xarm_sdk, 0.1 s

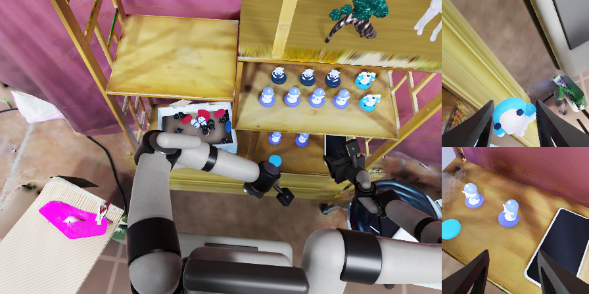R 417 -307 122, 74 41 -53, 49 -87 0, 47. L 300 -59 78, -5 15 -99, -84 53 12, 40. Camera -28 40 1135, 41 1 -91, 6 -100 1
right.set_servo_cartesian([416.8, -306.6, 121.7, 179.5, -58.2, 29.5])
right.set_gripper_position(441)
left.set_servo_cartesian([300.1, -58.8, 77.6, 172.9, 6.0, -123.1])
left.set_gripper_position(374)

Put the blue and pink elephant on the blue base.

right.set_servo_cartesian([416.9, -306.7, 121.7, 179.4, -58.2, 29.6])
right.set_gripper_position(444)
left.set_servo_cartesian([302.1, -89.0, 69.7, 173.5, 5.7, -129.0])
left.set_gripper_position(331)
